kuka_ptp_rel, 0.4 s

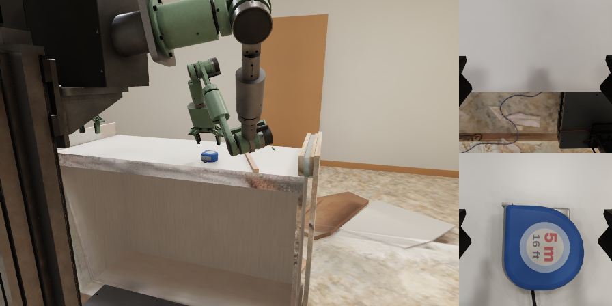R joints 132 -98 -106 -105 -2 117 32, 455 -134 72, 50 2 -87, 5 -100 0, 75. L joints 50 82 -89 -109 -32 143 -37, 406 446 89, 0 -3 -100, 2 -100 3, 75. Camera -641 -582 335, 92 30 -25, 31 -95 0

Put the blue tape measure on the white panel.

R: PTP_REL {A1 -2.82, A2 2.23, A3 -2.28, A4 -1.01, A5 1.85, A6 -2.90, A7 3.17}
